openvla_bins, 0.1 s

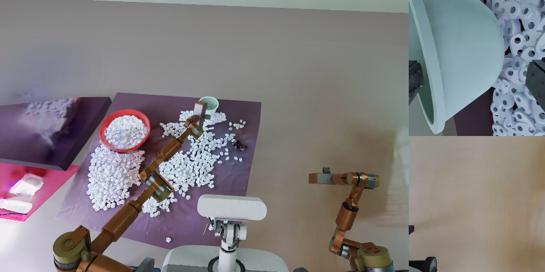R 542 207 1240, 2 19 98, 100 6 -3, 84. L 2 -132 1529, 29 -25 92, -19 93 31, 58. Camera 1358, 0 -46 -89

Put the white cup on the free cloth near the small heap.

128 128 128 128 128 128 254 129 128 128 128 128 128 171
